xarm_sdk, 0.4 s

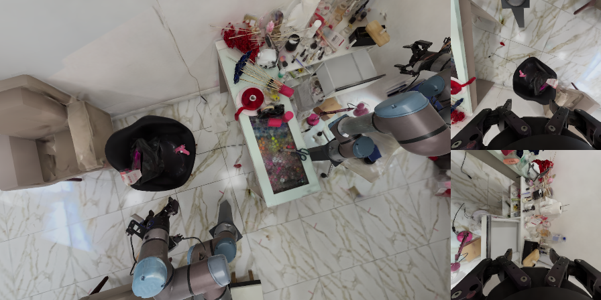R 297 -904 300, 69 -23 -68, 65 -21 73, 87. L 387 530 424, 47 0 -88, 3 100 2, 88. Camera 361 221 1114, 8 -6 -99, -58 -81 0
right.set_servo_cartesian([297.1, -903.6, 300.1, 133.1, 0.3, 71.9])
right.set_gripper_position(846)
left.set_servo_cartesian([387.1, 530.3, 424.1, 178.9, 28.3, 177.7])
left.set_gripper_position(850)

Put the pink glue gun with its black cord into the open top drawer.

right.set_servo_cartesian([297.1, -903.2, 298.7, 133.2, 0.1, 71.9])
right.set_gripper_position(849)
left.set_servo_cartesian([449.9, 508.7, 399.6, 171.5, 24.1, 160.1])
